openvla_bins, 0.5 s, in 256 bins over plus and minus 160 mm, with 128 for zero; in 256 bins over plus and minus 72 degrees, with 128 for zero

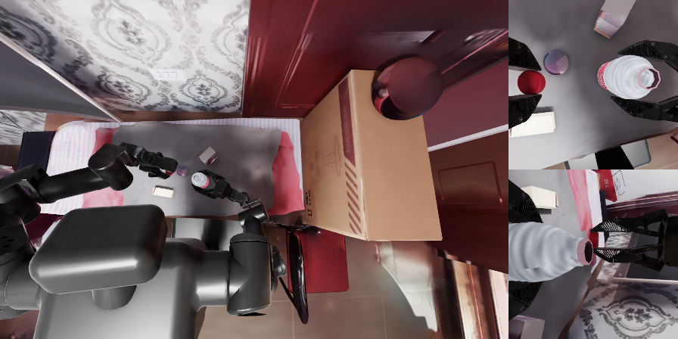R -273 43 1013, -90 -35 25, 40 -90 18, 62. L -390 9 964, 9 26 96, -26 94 -23, 29. Camera 1165, 8 -16 -98

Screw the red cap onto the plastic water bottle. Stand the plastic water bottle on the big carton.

127 128 132 128 128 128 55 214 142 80 136 125 179 0
